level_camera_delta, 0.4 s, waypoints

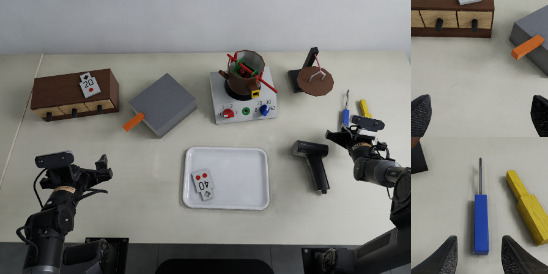R 428 791 380, 21 58 79, 97 0 -26, 40. L -333 676 238, -10 61 78, 99 -1 14, 91. Camera 855, -3 91 41, 100 3 0

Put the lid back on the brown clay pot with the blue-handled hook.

R512554537498499501501 L500500500500500500501
